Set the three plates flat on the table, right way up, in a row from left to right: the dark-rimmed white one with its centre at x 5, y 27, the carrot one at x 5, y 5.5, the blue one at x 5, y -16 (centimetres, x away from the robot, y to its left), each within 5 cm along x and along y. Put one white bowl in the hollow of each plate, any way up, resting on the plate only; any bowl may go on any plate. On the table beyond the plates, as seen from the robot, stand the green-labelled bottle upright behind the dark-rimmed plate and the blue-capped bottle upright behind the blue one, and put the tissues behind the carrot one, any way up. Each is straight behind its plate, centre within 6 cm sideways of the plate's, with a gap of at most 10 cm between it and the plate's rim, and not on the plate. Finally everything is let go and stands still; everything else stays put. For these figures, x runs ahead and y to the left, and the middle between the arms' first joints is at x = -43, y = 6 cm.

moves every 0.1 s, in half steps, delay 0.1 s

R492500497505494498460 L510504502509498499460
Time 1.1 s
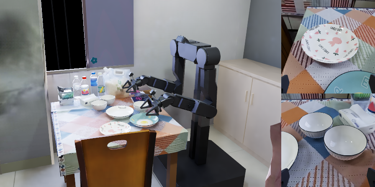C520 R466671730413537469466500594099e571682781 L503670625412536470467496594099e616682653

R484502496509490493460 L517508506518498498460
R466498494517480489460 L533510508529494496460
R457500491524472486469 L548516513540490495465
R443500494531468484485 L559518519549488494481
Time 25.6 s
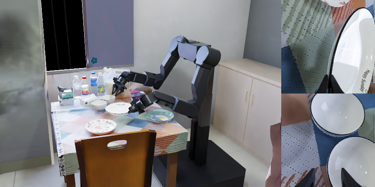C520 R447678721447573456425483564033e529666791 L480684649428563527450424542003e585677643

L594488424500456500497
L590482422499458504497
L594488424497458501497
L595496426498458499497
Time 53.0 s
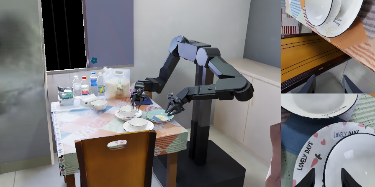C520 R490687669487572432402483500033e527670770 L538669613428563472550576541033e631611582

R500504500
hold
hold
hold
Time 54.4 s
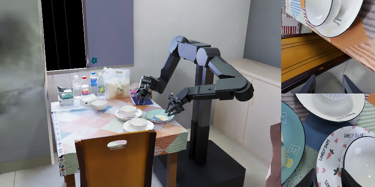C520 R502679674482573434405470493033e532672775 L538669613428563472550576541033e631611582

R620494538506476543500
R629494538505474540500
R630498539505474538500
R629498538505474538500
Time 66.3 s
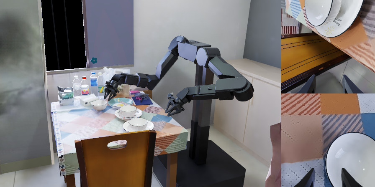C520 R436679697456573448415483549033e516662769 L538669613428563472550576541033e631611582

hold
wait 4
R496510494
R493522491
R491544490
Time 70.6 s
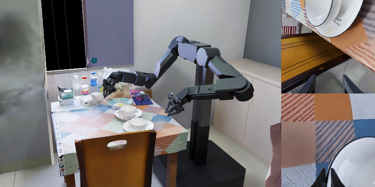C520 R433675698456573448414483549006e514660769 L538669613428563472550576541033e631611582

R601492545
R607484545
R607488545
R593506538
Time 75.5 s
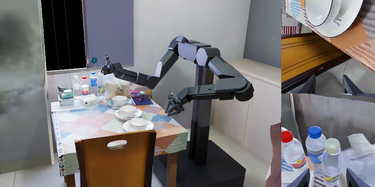C520 R427639748443539572578499563046e513655738 L538669613428563472550576541033e631611582

R482514519e482492525
R486508514e485494524
R489494517
R497494503
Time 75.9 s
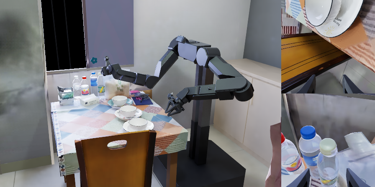C520 R425641750444539573579498562046e512655740 L538669613428563472550576541033e631611582

R497494497
R497494497
R497494497
R498496499
hold
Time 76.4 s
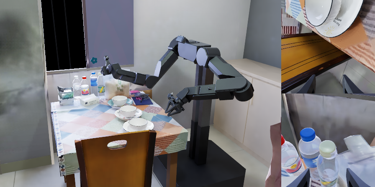C520 R425640751444539573579499561046e511654740 L538669613428563472550576541033e631611582

hold
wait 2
R491506512
R483512524
R473518544
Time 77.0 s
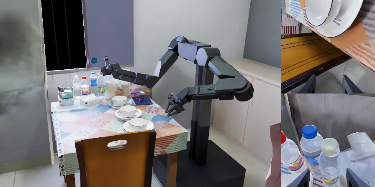C520 R424642750443541571578500562046e511654741 L538669613428563472550576541033e631611582

R467522556
R468522552
R473520545e480488542
R480516531e485490531
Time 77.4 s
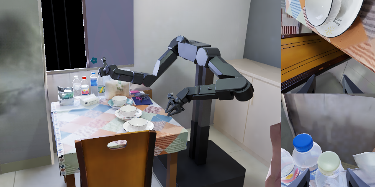C520 R418646759443541571578501562046e508653747 L538669613428563472550576541033e631611582

R486506527
R493506512500500500460
R497502508500500500460
R501500509500502500469
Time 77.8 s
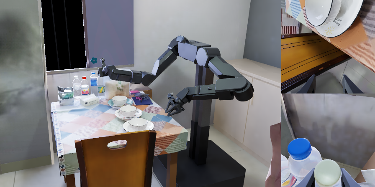C520 R416648762443541572578500562031e506651750 L538669613428563472550576541033e631611582

R502500507500502500470
R500500506502502501471
R500498506502502501471
R497484501
R497468497
R498448487
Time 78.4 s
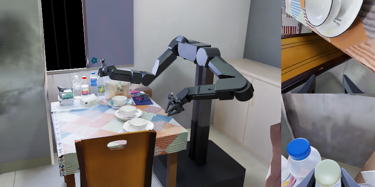C520 R416648762444542571579500562031e505651750 L538669613428563472550576541033e631611582

R502430482
R505426474501498509490
R514430469500498511490
R511452474501498509490
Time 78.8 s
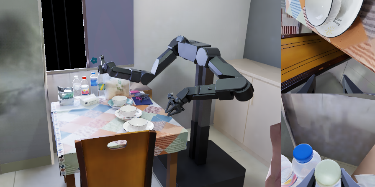C520 R417641760446543572579497561030e504649749 L538669613428563472550576541033e631611582

R504466478499498508490
R500474487499498508490
R500474487501498509490
R500474487501498509490
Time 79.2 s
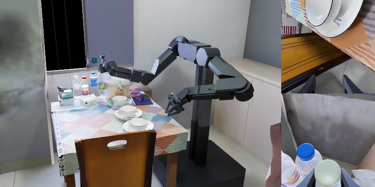C520 R418639759446543572579497561030e504649748 L538669613428563472550576541033e631611582

R500476487500498506490
R500478487500498506490
R501482492
R499486496
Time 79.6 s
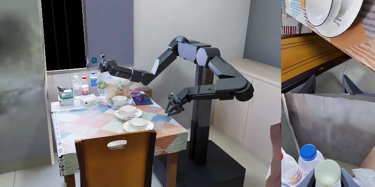C520 R418637757444542571578499562030e504649747 L538669613428563472550576541033e631611582

R500492500
hold
hold
hold
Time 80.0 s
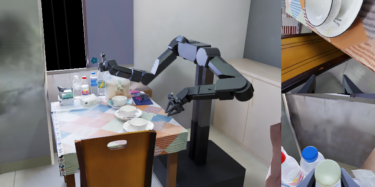C520 R418636757444541572578500562030e504649747 L538669613428563472550576541033e631611582

hold
R502484490500492500490
R504468482500484500490
R513442471499474502490
R519434464499466502490
R524438445498462506490e523524489
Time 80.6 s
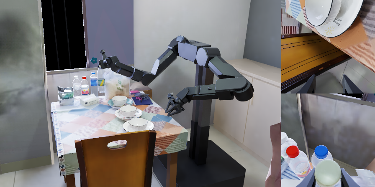C520 R418628751434542562568498573030e505650747 L538669613428563472550576541033e631611582

R527450431496458505490e524524481
R535488398493452502490
R538514378496448501490
R538524371498446499490
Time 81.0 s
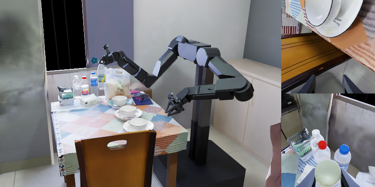C520 R423618734417540538541500591030e509653745 L538669613428563472550576541033e631611582

R538528373499446497490
R537518375498444499490
R538518373498444499490
R539522376498444499490
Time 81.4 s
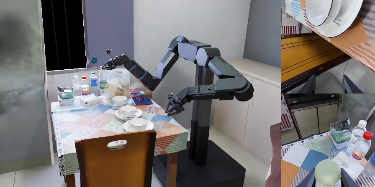C520 R430622708409540502502499600030e514658742 L538669613428563472550576541033e631611582

R540526374499440497490e501506515
R539526376499442497490e491498518
R534524385504442501490
R523528396503444499490
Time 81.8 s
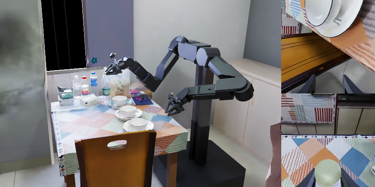C520 R440625678417539461457501590030e515658742 L538669613428563472550576541033e631611582

R516532397503448497490
R516534391504448495490
R520534388504446495490e456454497
R518536385505448493490e452442491
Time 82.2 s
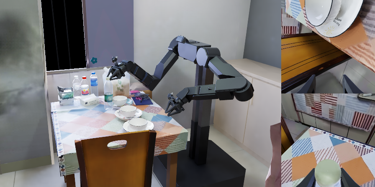C520 R447627654440538429424499565030e510654741 L538669613428563472550576541033e631611582

R518538387508450496490
R509542393505454493490
R516544387504456489490
R523542391504462489490
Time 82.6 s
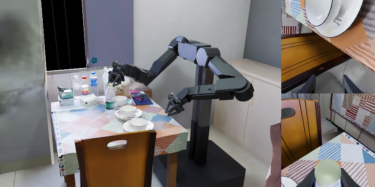C520 R453631630470539413405495531030e502641736 L538669613428563472550576541033e631611582

R521542403504468489490e477404434
R505556446504484489490e485434460
R487570483508498490490
R488572504504502489490
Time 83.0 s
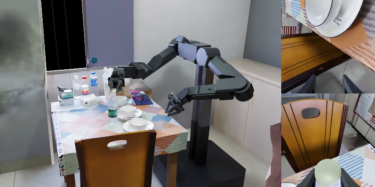C520 R458637613490540409401496509030e498625725 L538669613428563472550576541033e631611582

R491564507503504491490
R499544502498502493490
R502542501500500494490
R499534502500502494533
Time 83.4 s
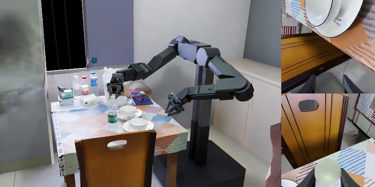C520 R457645614490541409401497510030e498625725 L538669613428563472550576541033e631611582

R500522500501502492533
R505512498498500493528e500498500
R502516501501502492508
R497526508505502493500
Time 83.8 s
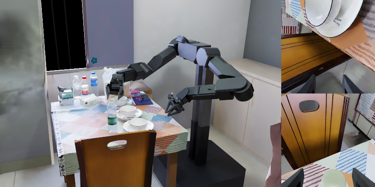C520 R457644613490539409400497509061e498625724 L538669613428563472550576541033e631611582

R494528511503504492500
R495524509502504494500
R495520509502502494500
R495516507
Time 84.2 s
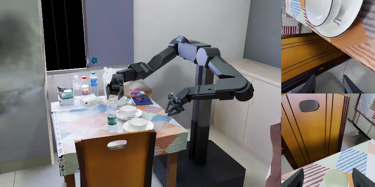C520 R457645613490540409400498509061e498624724 L538669613428563472550576541033e631611582

R496512505
R499504502
hold
hold
